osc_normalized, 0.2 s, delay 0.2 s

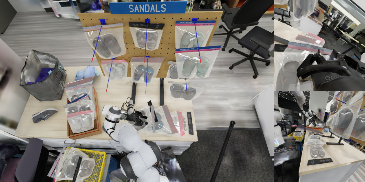R 408 -146 233, -44 -81 -39, -86 26 44, 59. Camera 10 -1 1447, 48 -12 -87, -35 -94 -6

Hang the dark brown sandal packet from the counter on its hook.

[-0.050, 0.005, -0.005, 0.059, 0.182, 0.116, -0.34]
